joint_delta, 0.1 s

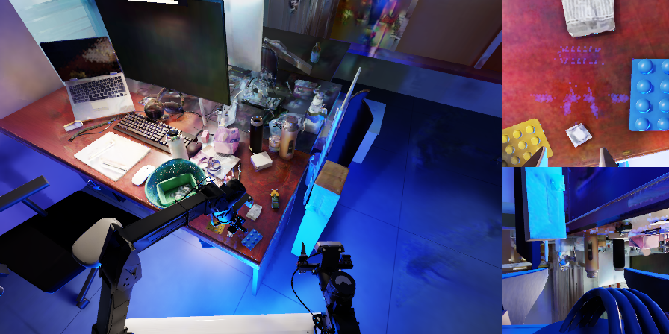R joints -3 3 0 -11 -3 1, 238 -301 88, 96 1 -27, 0 100 4, 88. L joints -44 120 103 -58 -2 0, 337 -20 72, 18 -16 -97, -69 -73 -1, 32. Camera -58 -69 839, 65 -3 -76, -3 -100 1

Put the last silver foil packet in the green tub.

R500500500500500500501 L498495488507497485499
